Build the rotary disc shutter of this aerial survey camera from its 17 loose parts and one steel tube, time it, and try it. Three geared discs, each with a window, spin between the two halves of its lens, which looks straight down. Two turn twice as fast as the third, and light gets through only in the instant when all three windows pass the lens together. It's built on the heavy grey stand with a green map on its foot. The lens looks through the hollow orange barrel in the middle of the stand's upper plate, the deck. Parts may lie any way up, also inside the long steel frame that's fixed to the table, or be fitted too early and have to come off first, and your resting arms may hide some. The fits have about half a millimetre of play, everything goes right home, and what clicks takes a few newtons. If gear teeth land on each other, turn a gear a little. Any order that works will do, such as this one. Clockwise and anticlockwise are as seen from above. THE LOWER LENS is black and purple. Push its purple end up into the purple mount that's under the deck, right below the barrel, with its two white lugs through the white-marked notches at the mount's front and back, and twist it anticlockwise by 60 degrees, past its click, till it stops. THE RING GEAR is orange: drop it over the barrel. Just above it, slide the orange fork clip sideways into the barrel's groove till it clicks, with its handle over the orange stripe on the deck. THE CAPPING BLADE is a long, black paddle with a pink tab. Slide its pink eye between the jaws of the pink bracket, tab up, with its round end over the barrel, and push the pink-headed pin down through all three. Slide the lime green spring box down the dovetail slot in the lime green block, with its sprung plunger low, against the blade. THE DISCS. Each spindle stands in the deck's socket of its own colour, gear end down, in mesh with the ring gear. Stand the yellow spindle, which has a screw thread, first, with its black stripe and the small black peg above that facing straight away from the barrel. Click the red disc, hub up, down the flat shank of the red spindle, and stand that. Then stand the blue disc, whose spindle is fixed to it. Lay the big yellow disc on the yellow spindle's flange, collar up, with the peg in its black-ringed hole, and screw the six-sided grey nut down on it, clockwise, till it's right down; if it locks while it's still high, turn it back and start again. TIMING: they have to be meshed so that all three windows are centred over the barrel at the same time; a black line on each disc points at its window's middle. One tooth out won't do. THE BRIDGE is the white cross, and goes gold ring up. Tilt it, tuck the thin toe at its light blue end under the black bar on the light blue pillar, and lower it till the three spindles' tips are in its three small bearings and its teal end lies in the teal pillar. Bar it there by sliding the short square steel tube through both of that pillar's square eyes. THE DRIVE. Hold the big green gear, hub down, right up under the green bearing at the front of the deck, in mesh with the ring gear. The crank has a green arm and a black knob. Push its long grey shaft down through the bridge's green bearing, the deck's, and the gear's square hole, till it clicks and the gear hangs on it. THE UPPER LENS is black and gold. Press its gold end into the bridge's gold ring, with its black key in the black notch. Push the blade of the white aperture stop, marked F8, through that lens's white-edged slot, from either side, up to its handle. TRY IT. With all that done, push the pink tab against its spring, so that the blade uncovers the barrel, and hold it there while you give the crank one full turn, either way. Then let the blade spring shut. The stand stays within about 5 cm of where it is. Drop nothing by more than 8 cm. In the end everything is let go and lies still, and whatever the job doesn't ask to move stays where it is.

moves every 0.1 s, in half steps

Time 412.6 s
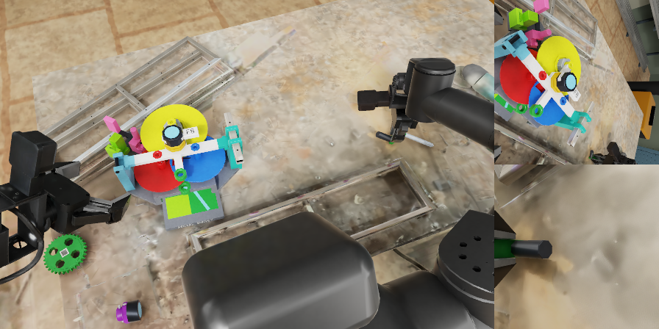C559 R603714401513599499510500599020e612623325 L440639325543558569585499448106e384609213

hold
R500476500
R500450500
R482446486503500504490
R463458467503500508490
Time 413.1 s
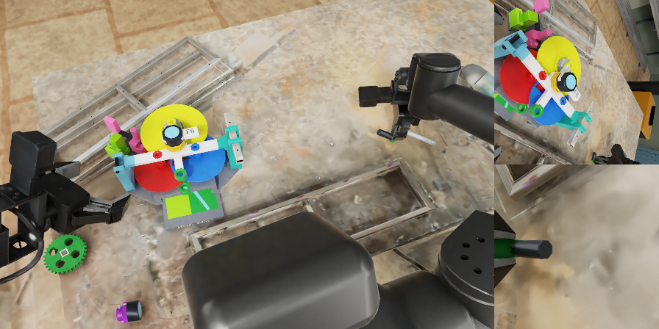C559 R602708399512599498510501600020e615621323 L440639325543558569585499448106e384609213

R452466457500496509490
R472474476
R471472478502498505490
R460466468501500507490
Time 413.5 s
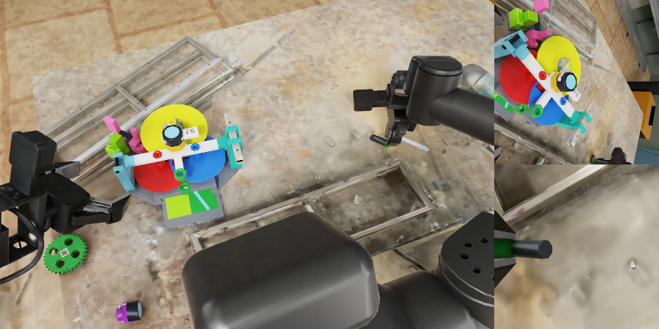C559 R593703390507600497508502600020e620618319 L440639325543558569585499448106e384609213

R449460464502498510490
R467472481502498505490
R471470483502498505490
R460462473503498508490
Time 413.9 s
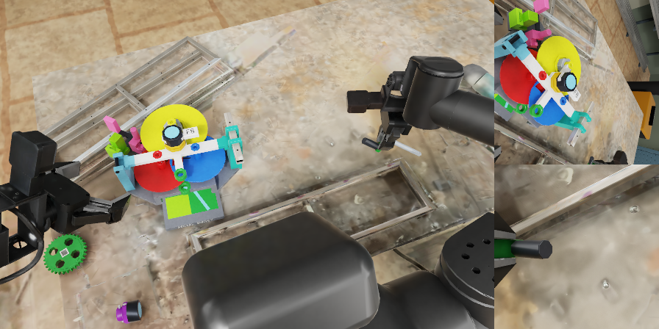C559 R585697383502600497506503600020e622616316 L440639325543558569585499448106e384609213

R449456469502496510490
R468470483502498505490
R456460477502498510490
R434444461500498513490
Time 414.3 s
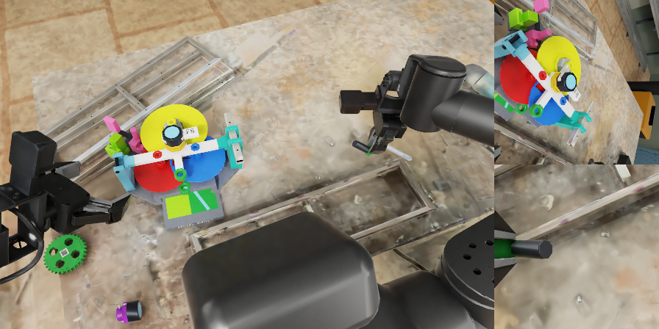C559 R575691376495600495504505600020e624614314 L440639325543558569585499448106e384609213

R419432460503494515490
R417432459503494515490
R418430462502496514490
R417430464501494516490
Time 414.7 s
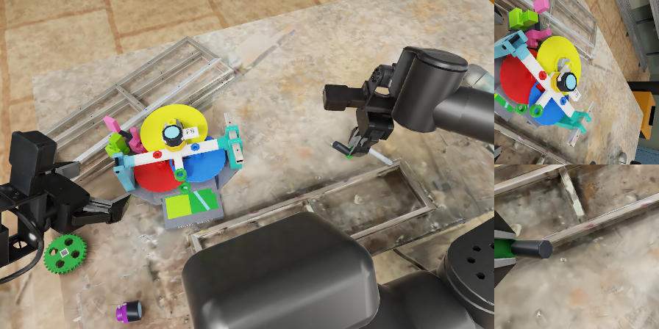C559 R558678366484599494500507600020e623612314 L440639325543558569585499448106e384609213

R416430467502494517490
R416428470503494515490
R414428471503494515490e475508530
R411428472502494517490e471510534
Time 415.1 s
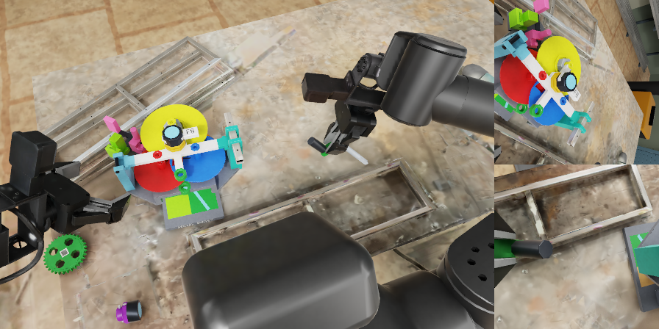C559 R540664358473596493495506600020e619611320 L440639325543558569585499448106e384609213

R410434469502494519490
R413432473502494519490
R410430474502494519490
R409432475502494519490
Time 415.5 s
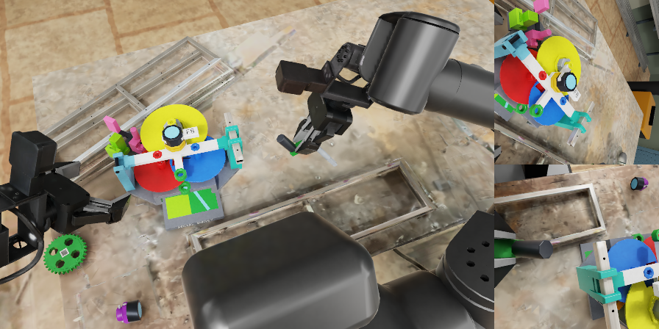C559 R522652351462592490489507599020e610613328 L440639325543558569585499448106e384609213

R408434477501494521490
R408434477501494521490
R420444481500494518490e449480532
R433448490502496514490
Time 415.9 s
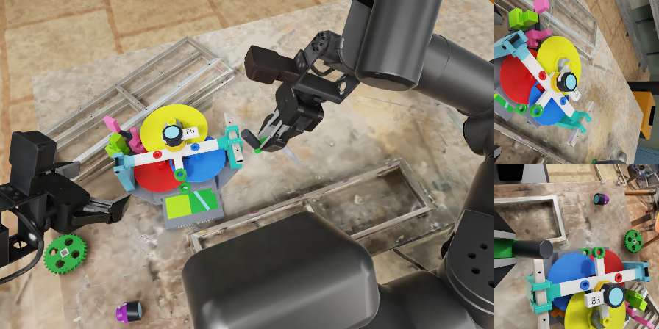C559 R504641345451586487484506599020e599613336 L440639325543558569585499448106e384609213

R438456493502498514490
R462470496502498510490
R462472496499498511490
R446466492500496513490e476486512
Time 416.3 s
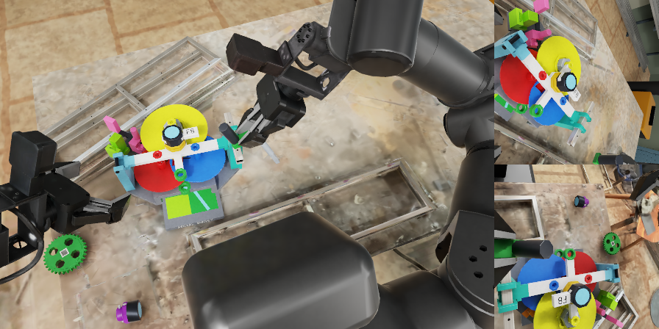C559 R494635343444582485481505598020e592613339 L440639325543558569585499448106e384609213

R437464487499494515490e474480511
R462476499502498510490
R460480495501498512490
R444476491499496515490
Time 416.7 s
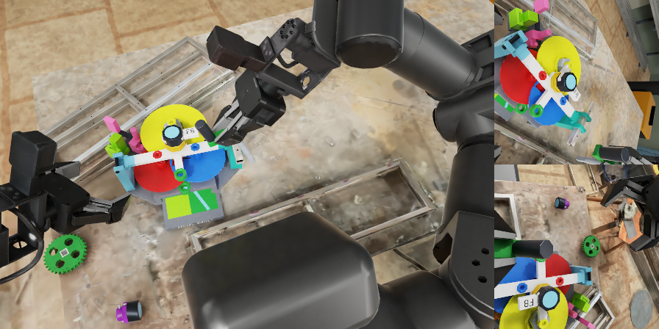C559 R484630341437576483478504597020e588611341 L440639325543558569585499448106e384609213

R432472487497494519490e478488507
R458482494500498513490e497476501
R461492502501498512490
R445490498500494518490
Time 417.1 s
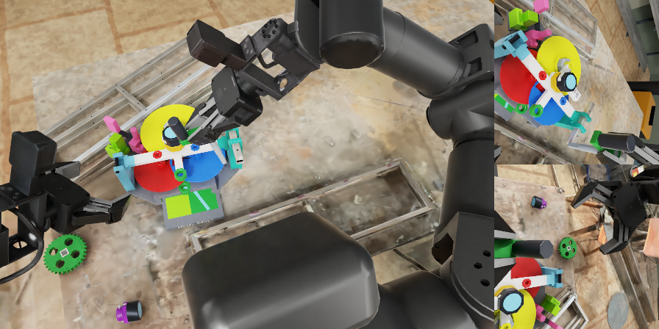C559 R472626339429568479474502596020e584611342 L440639325543558569585499448106e384609213

R443494493497494519490
R462498496498496512490
R469506500501496512490
R471510499500496513490
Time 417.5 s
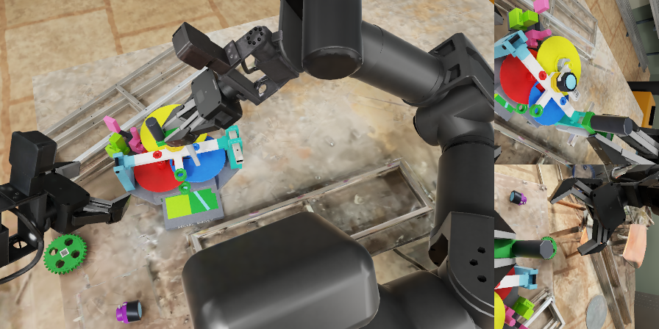C559 R464626338423560476470499595020e581615343 L440639325543558569585499448106e384609213

R479514498497496510490
R482510500499498506490
R484506501499498506490
R486504502501498507490
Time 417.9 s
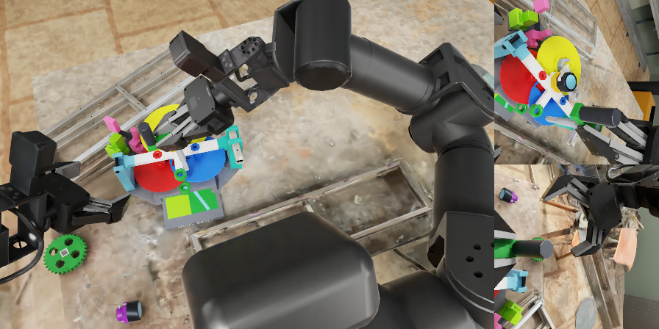C559 R460629338421555474468499595020e581619343 L440639325543558569585499448106e384609213

R487506502499498506490
R488506501500498504490
R487506502500500504490
R492502503
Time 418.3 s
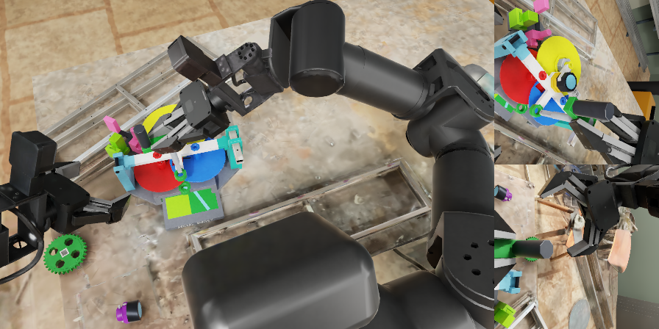C559 R458630337419552472466498594020e580622342 L440639325543558569585499448106e384609213

R498500504
R500496504
R500496504
R500498504
R500498504
R500496504
R501498503
R501498503
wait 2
R500500500
R500504500501498503490
R500508500
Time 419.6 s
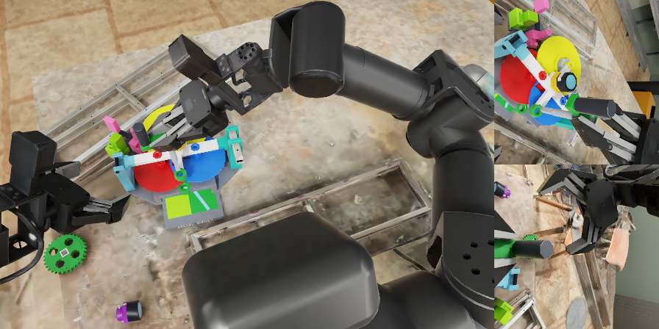C559 R457630338418551473467497594020e580622342 L440639325543558569585499448106e384609213

R501516498
R502516496
R502516496
R502516496
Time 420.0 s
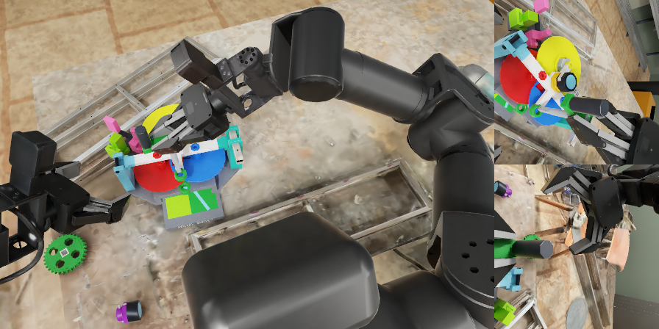C559 R457632338418551473467497594020e581623342 L440639325543558569585499448106e384609213

R500516496
R500520496
R501524498
R502532501
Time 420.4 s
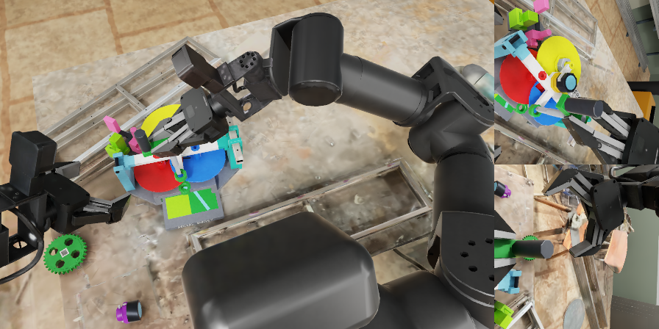C559 R457633337418549472465496594020e582625341 L440639325543558569585499448106e384609213

R502538501
R504538502
R502524501
R502520501
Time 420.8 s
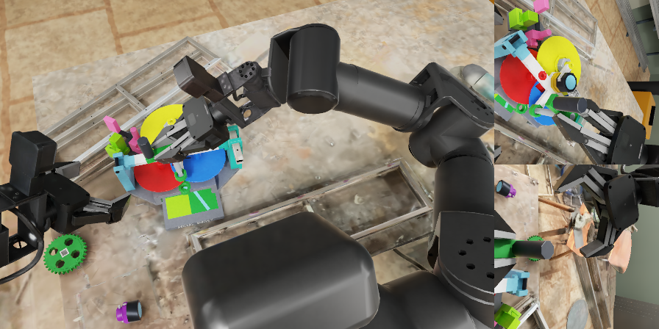C559 R457639337418550472466497594020e582627341 L440639325543558569585499448106e384609213

R502520501
R502518501
R502518501
R502514501
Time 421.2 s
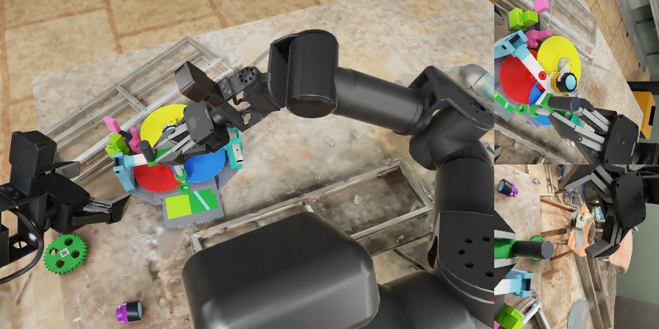C559 R457641338418550472466497594020e583628340 L440639325543558569585499448106e384609213

R502510501
R502506501
R502504501
R502504501
R502504501
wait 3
R500514500
R500526500
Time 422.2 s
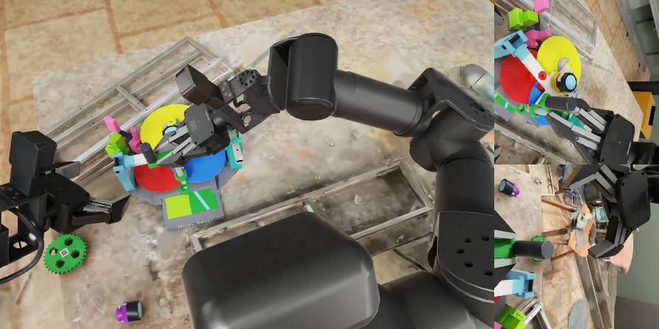C559 R457643337418551472466497594020e583629340 L440639325543558569585499448106e384609213

R500534500499500502490
R500534500
R500534500
R500532500499502502490
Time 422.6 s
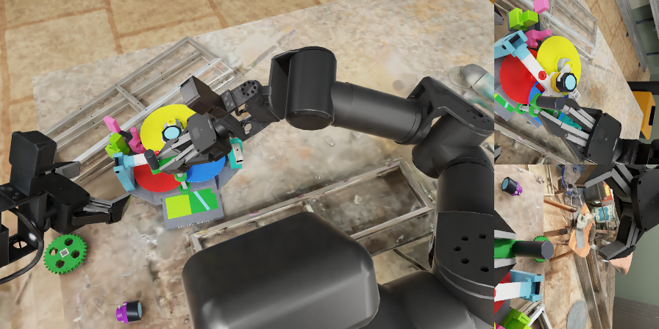C559 R457648337418549471465497594020e585631339 L440639325543558569585499448106e384609213

R500538500
R500534500499502502490
R500520500
R500510500
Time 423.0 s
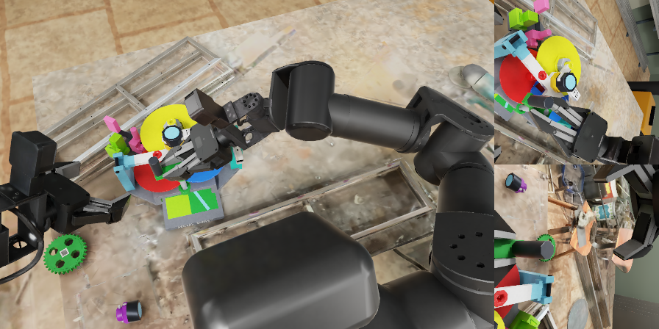C559 R458655338417548472467496594020e586635337 L440639325543558569585499448106e384609213

R498508499
R498510499
R500514500
R500514500
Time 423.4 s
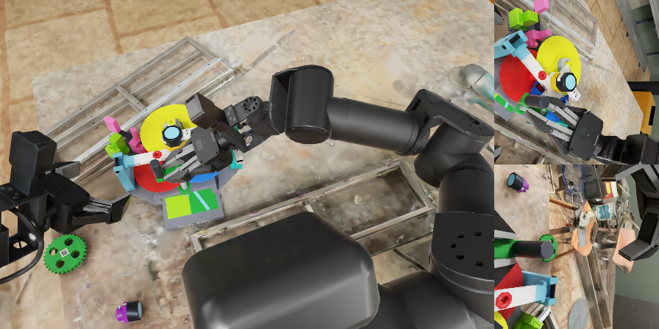C559 R458657338417548472467496594020e587636336 L440639325543558569585499448106e384609213

R498510499
hold
hold
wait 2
R498498499499500502516
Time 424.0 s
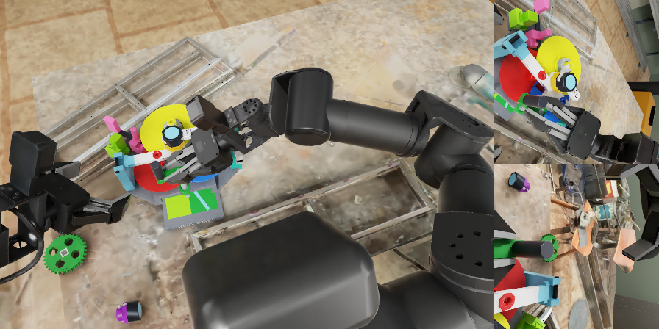C559 R458658338417548472467497594021e587636336 L440639325543558569585499448106e384609213

R500500500499500502516
R500500500500498500513
hold
hold
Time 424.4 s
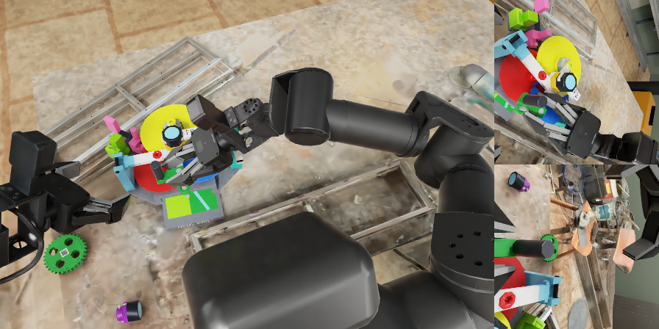C559 R458659338417548472466497594034e587636336 L440639325543558569585499448106e384609213

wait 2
R518488505
R536478512
R546470519
R545470517
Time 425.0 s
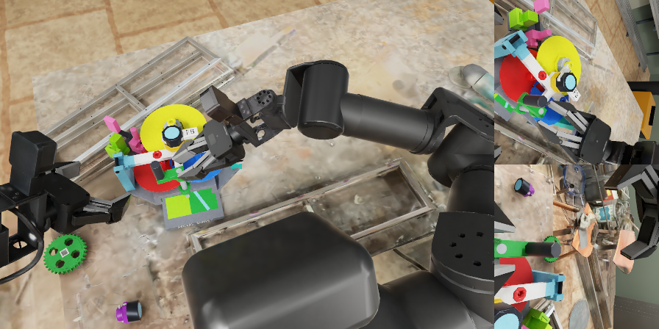C559 R465655340417548471466497594034e592633335 L440639325543558569585499448106e384609213

R544474532504504493487
R546476546504506484487
R546474555506506480492
R537482564508508480486
